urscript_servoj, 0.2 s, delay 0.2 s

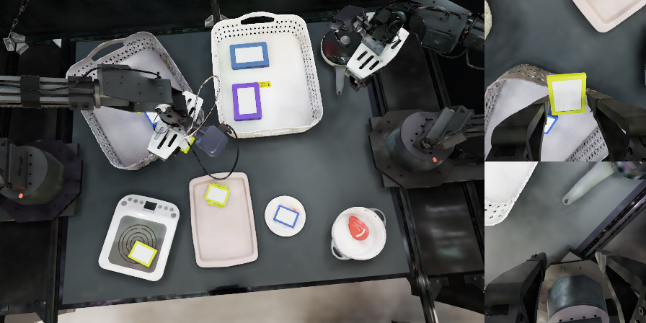R joints -44 -29 44 -1 74 8, 140 -331 142, -1 0 -100, 63 -78 0, 52. L joints 5 8 15 3 70 38, 46 104 106, 0 3 -100, -84 54 2, 40. Camera -232 -28 833, 28 -1 -96, -8 -100 -1
servoj([-0.7646, -0.5086, 0.7753, -0.0222, 1.2999, 0.1314]) # right
rq_move(9) # right
servoj([0.0894, 0.1425, 0.2531, 0.0438, 1.2301, 0.6660]) # left
rq_move(66) # left

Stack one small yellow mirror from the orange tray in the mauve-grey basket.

rq_move(6) # right
servoj([0.4420, 0.0231, 0.4298, 0.0537, 1.1515, 1.2608]) # left
rq_move(92) # left
